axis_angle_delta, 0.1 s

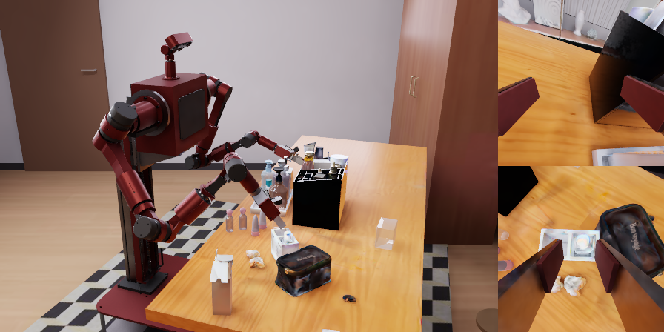R 546 -279 168, 46 33 -82, 58 -81 0, 35. L 472 409 141, 93 -3 -37, 8 -95 29, 92. Camera 944 -1679 903, -32 88 -34, 94 34 0

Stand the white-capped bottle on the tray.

right position: 0.4 -0.5 0.0; rotation: 0.15 -0.36 0.92 0.6; gripper: 3.5
left position: 0.0 0.0 0.0
